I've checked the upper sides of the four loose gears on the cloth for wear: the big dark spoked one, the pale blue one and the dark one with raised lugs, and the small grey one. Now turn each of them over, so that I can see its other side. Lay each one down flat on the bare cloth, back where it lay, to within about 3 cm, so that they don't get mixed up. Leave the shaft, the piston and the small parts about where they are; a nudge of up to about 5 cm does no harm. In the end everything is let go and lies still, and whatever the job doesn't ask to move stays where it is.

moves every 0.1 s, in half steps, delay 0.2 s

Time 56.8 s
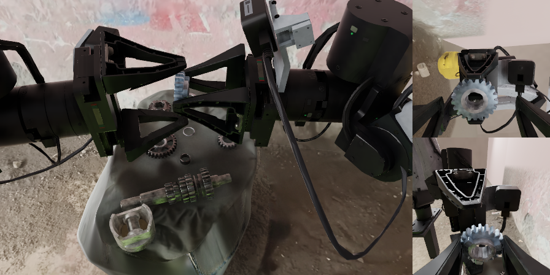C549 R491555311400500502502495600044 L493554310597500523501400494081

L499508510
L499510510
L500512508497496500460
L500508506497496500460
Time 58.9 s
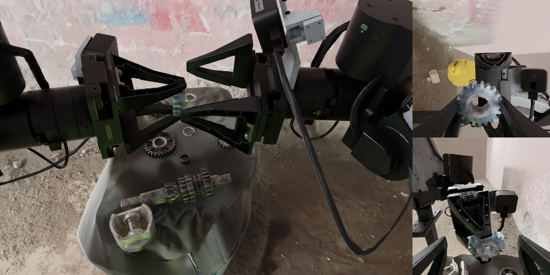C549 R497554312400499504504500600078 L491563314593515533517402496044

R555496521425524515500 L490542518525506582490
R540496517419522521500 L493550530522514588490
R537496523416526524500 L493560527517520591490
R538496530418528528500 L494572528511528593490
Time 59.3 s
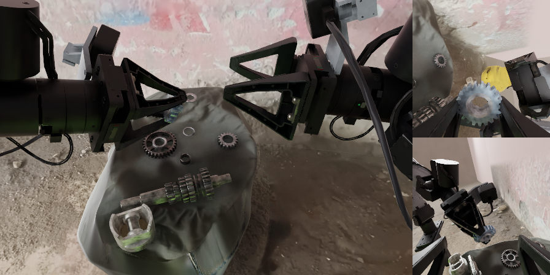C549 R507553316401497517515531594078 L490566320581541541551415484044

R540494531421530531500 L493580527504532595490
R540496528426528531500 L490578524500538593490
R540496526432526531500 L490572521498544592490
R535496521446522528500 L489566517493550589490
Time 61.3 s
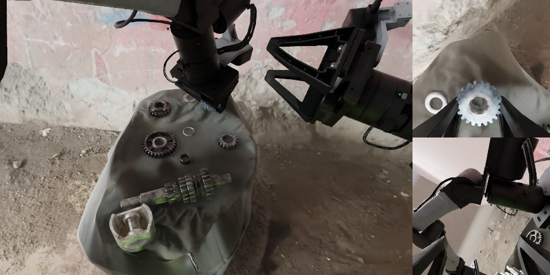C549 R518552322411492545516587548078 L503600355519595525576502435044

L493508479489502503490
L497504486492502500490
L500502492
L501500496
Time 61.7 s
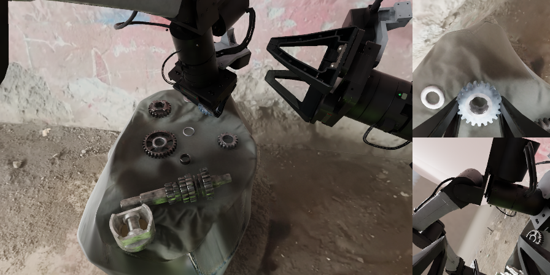C549 R518552322411492545516586548078 L501601353516597520576501435044

hold
L503498503
L504498504
L503498503
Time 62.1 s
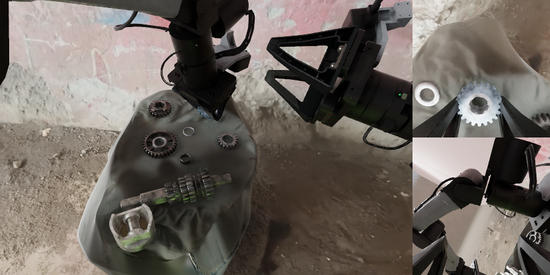C549 R518552322411492545516586548078 L502601352517597519575500434044

hold
hold
hold
L500500503501500501520
L500498503501500501520
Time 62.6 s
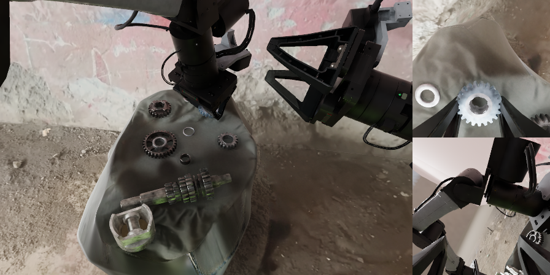C549 R518552322411492545516586548078 L502601352517597519575500434044

L492486491496500504518
L480476480490500510500
L455458463482498516500
L435444452474496523500
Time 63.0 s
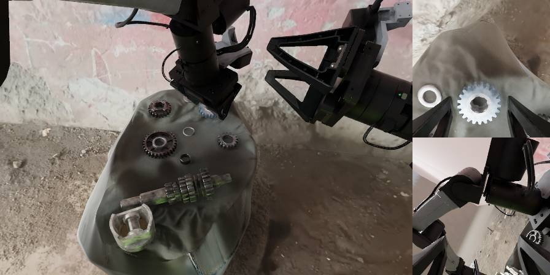C549 R518552322411492545516586548078 L502599352516597518575500434062

L408438470473488524500
L390428497474480523500
L376452514474476520500
L371486512472474523500
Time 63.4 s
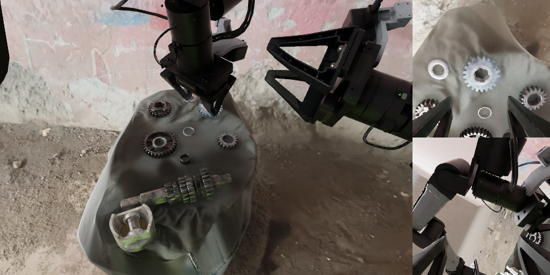C549 R518552322411492545516586548078 L495590350510599511577499437062

L398522497472480523507
L432534488474488520507
L462522484483494514500
L479508484489498508500
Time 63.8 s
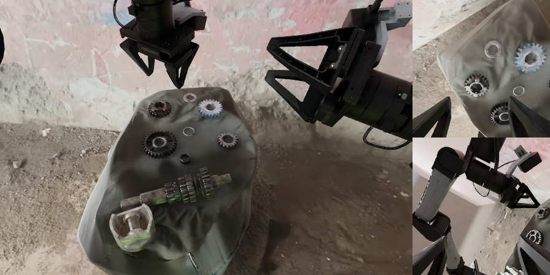C549 R518552322411492545516586548078 L479588356503600503585499447068

L484500484493498507500
L487500487494498506500
L489502489494498506500
L489502489494498506500
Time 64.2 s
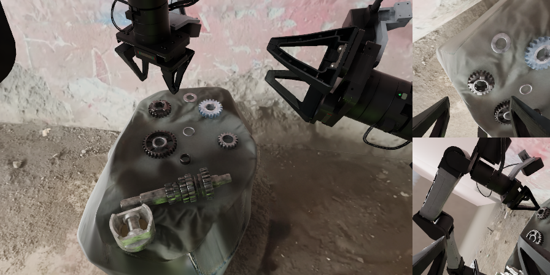C549 R518552322411492545516586548078 L478589356502600501585499447068

L490502490496498504500
L493504493
L496504496
L496504496
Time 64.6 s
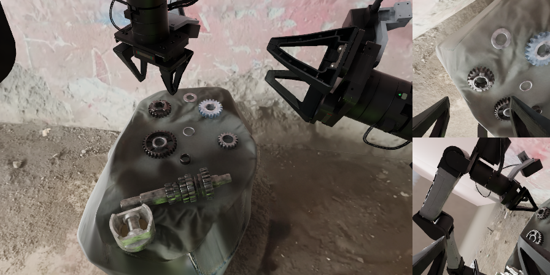C549 R518552322411492545516586548078 L478588355501600499585499447068

L497504497
L496504499
L497504497
hold
hold
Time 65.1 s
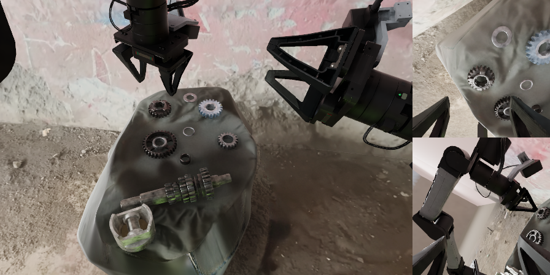C549 R518552322411492545516586548078 L477589354500600498585499448068

L501494504
L503494506
L503494506
L510508516507500496500
L518522527514500492500
L514546520510500496500
L510556507506502497500
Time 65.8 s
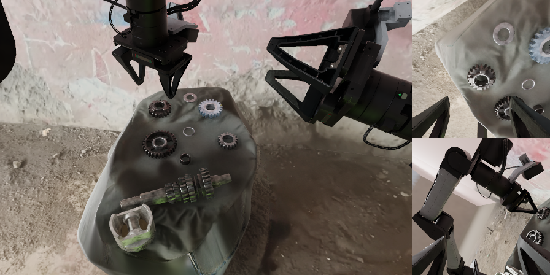C549 R518552322411492545516586548078 L477593354500600499585500448068

L507542504504502499500
L506536500
L504520501503500497500
L503514500
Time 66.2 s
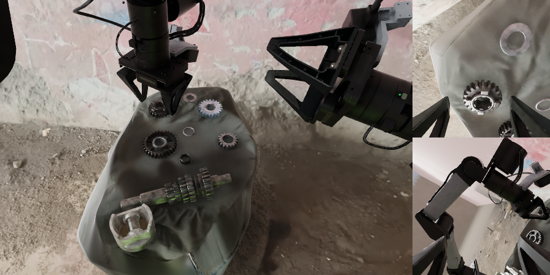C549 R518552322411492545516586548078 L477601354499600497585500448068

L503506500
L504506499
L504506499
L504506499
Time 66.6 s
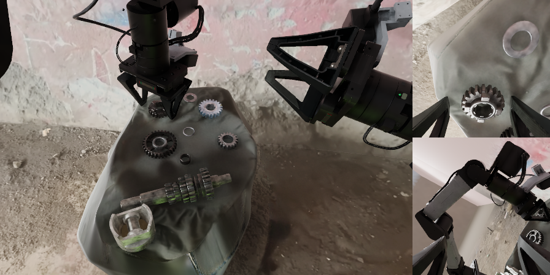C549 R518552322411492545516586548078 L477602353499600498586500448068

L504506499
L504506499
L503504500500500500483
L503504500500500500483
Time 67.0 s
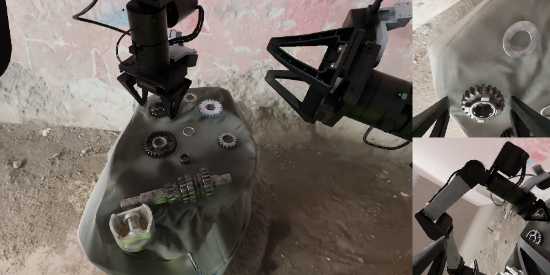C549 R518552322411492545516586548078 L477602353499600499586500448068

L501502499499500501460
L500502497499502501460
L520482514506504492460
L541464530514506480460
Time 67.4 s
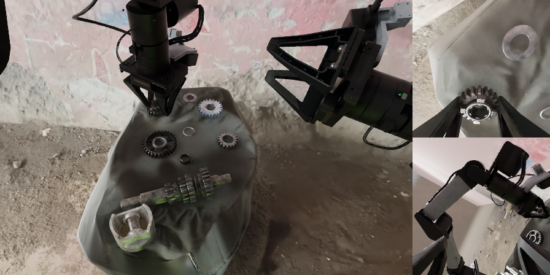C549 R518552322411492545516586548078 L477602354500600499586500449042

L554428528527514462460
L565394523540520446490
L558372499547528434490
L557352492555532425490
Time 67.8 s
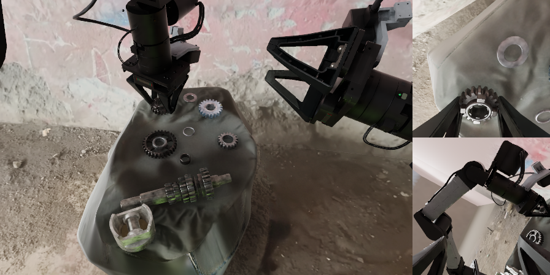C549 R518552322411492545516586548078 L480601354508600504584495447042

L555350487562536421490
L554358489567540422490
L551366489570542425490
L551370486572544428490
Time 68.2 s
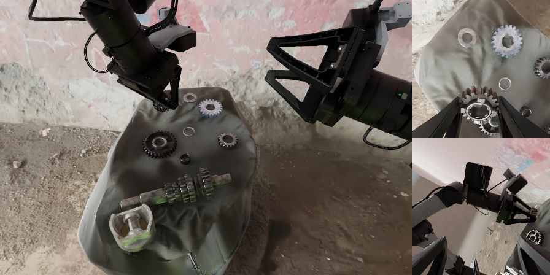C549 R518552322411492545516586548078 L483588344539590519573482434042

L551366480577546430490
L551358475579546430490
L547352470584548431490
L545350466586548434490
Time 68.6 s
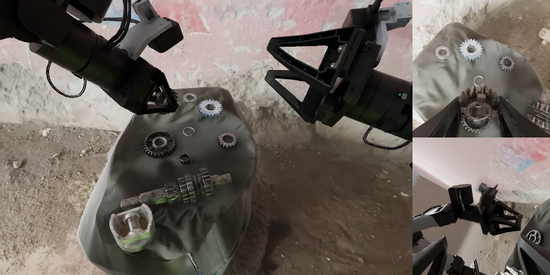C549 R518552322411492545516586548078 L485580335565570529556481419042

L541350459591548438490
L537352452594548441490
R486500486499492499500 L534354446596550444490
R473502473499482499500 L531356441599550447490
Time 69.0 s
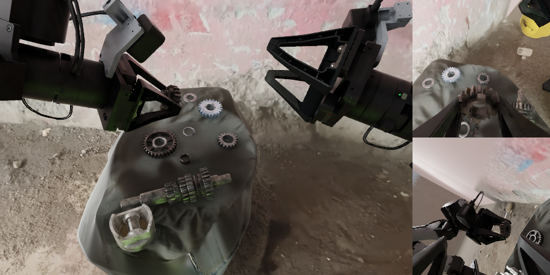C549 R518552322411492545516586548078 L488571326585542531537495407042

R455498452500472500500 L527364436599548449490
R439492436501464501500 L523376432596546452490
R431492439501462501500 L520400441585542461490
R431490447501462501500 L519426448574538469490
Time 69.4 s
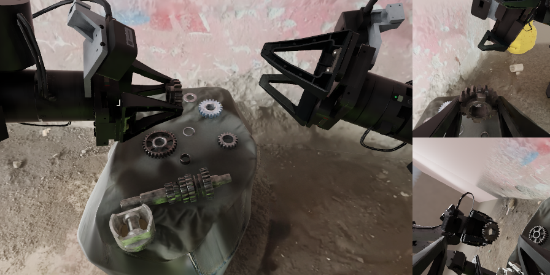C549 R513552317407492536512587549078 L490561317596514523520521404042

R444490469501472501500 L517442460557530478490
R455486486503478503500 L513454470545522483490
R472484494503488503500 L510458479535514487490
R483486497503492503500 L509466486527510490490
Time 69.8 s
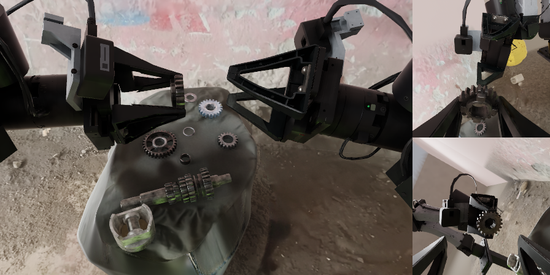C549 R504553311403493522505587549078 L492557312599500512510540409042

R489484497503494503500 L507470490523508492490
R490484499503496503500 L506474492518506493490
R490484499 L506476494517506494490
R490484499 L506476494514506494490
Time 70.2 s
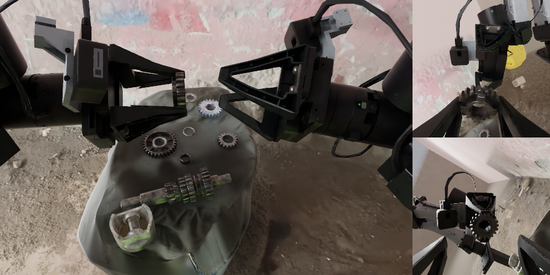C549 R503553311402493520504587549078 L493555311600498509509545411042

R493486499 L504480496513504496490
R496492499 L504482499510502496490
R499496499 L504484501507502496490
R499496499 L503488503
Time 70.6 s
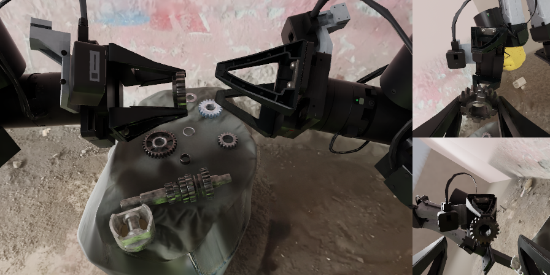C549 R502552311402492519503587550078 L493554310600496507508549413042

L501492504
hold
L500504503
L500504503
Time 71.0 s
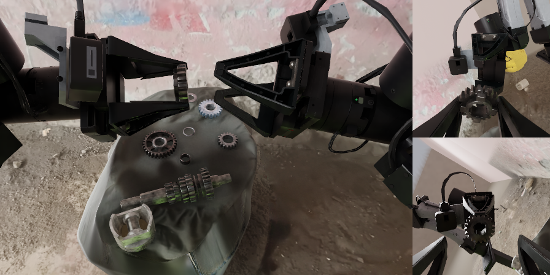C549 R502552311402492518503587550078 L493552310600494506508551415042

L500504503
hold
hold
hold
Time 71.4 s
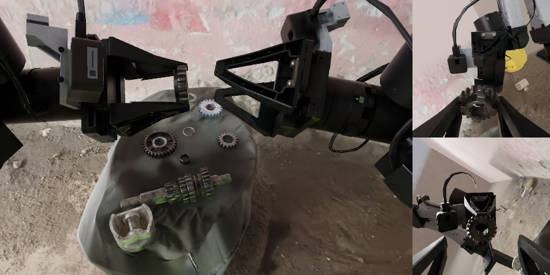C549 R502552311402492518502586550078 L493552310600494506508551414042

hold
R483502506500504500500
R466504508500508500500
R452506506500506500500
R449514508499506499500
R460518511497506497500
R472518511497506497500
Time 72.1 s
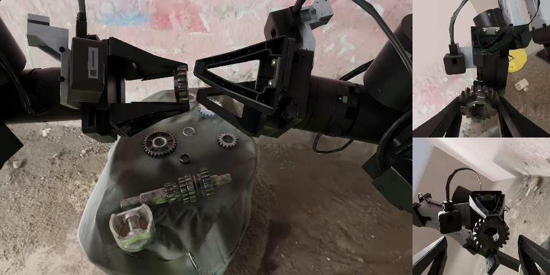C549 R494550308402491515500586551078 L493552310600494506508550414042

R487516513500506497500
R496516513500506497500
R500514511500506497500
R500514511500506497500
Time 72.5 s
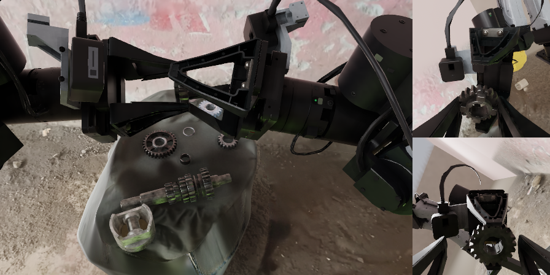C549 R491551308402491515500587550078 L493552310600494506508550414042

R501512510
R501514510
R500512508500504497460
R500510506500502497460
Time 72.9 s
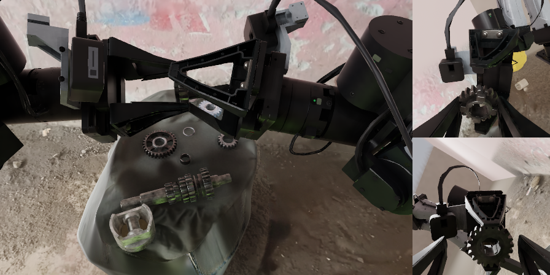C549 R491551309402491516501587550078 L493552310600494506508550414042

R500504503500502500460
R500498500501500501460
R500498500501500501460
R500498500501500501460
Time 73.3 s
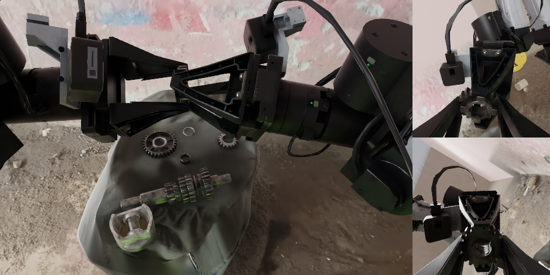C549 R491553310402493517502587549042 L493552310600494506508551414042

L500502500499500501535
L499502501499500501535
R506542509492510480490 L475500491501506501530
R510580516483518460490 L452500483501512501500
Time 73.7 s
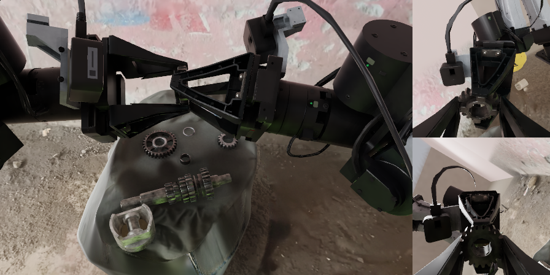C549 R491553310402493518503587549042 L493552310600494506508551414074

R518590516483524443490 L409514511497496503500
R525584509489524435490 L381524536493480507500
R524566516497520429490 L371520546496464507500
R520554526504516425490 L380510543499458507500
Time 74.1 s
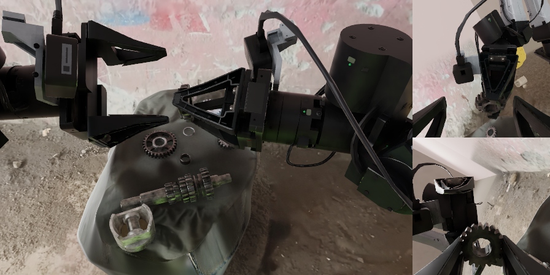C549 R492563312405514527525587543042 L482554315599496512512549413075

R513558538504510419490 L392504534499458507506
R511564540503504415490 L399504535499458507506
R510570544500496412490 L415508531499464507509
R511580542495492409490 L428514524497468506506
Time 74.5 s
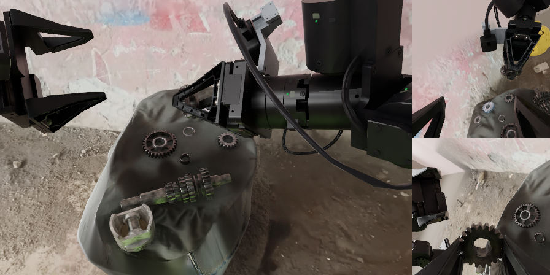C549 R491566321419546536559567545042 L460553324593498538534549420082

R513584538490484408490 L450516513496476504508
R514580534490480408490 L463514506497482503506
R515572530488474411490 L480508500500490503500
R518568527486470412490 L487508499500494503500
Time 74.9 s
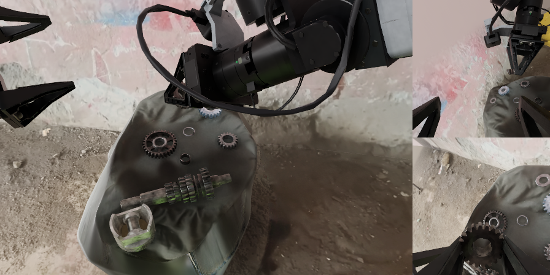C549 R489575331440573533577542549042 L453553328588500548542549423090

R513562530485466419490 L493508496
R506560534483466424490 L494506494
R480560551489472443490 L494504494
R459562566494476460490 L494504494
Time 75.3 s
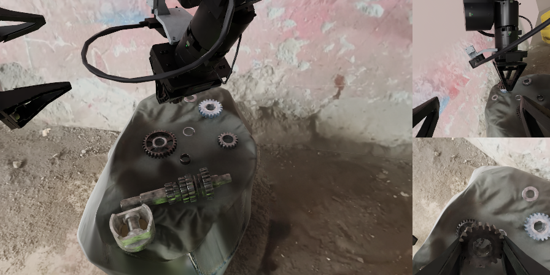C549 R484583342466591525579513560042 L452554328587500549543549424091

R472570548494486475490 L494504494
R489576528493492482490 L497506497
R513566496489496483490 L499504499
R517548489489498489490
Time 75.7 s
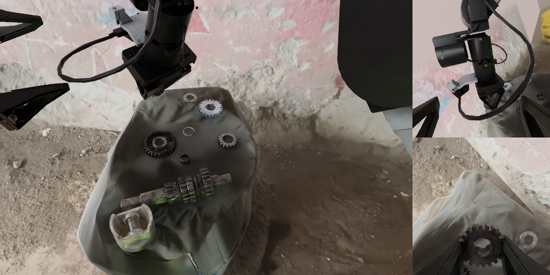C549 R475596355478595523574501568042 L452554327587501550543549425091

R516524487490500493490
R513508490493502496490
R511506489493502496490
R511506489493502496490
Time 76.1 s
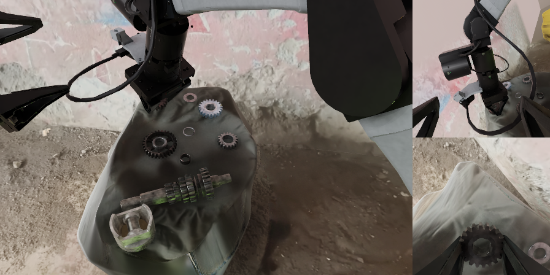C549 R476599354480596521573500569042 L452554327587501550543549425091

R511506489493502496490
R511506489493502496490
R510506490494502497490
R506504492
R503504494
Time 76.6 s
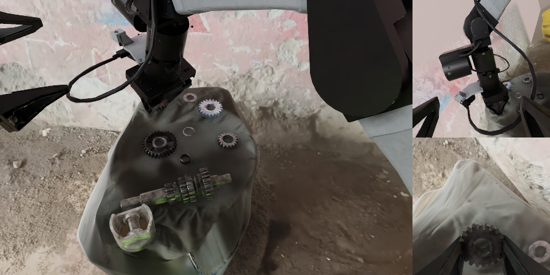C549 R477600354481596520573500569042 L452554327587501550543549425091

R501502496
R503502497
R500502497
hold
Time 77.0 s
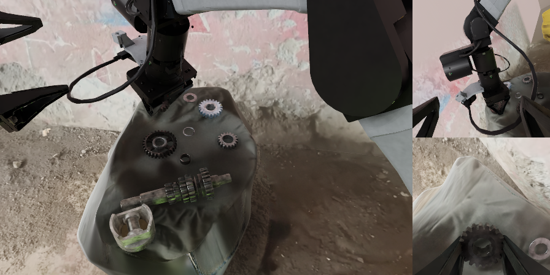C549 R477600353482596519573500569042 L452554327587501550543549425091

hold
R500502500500502500524
R501502501500502500524
R509488492496500496522
R514474483493500493500
R523454466487492487500
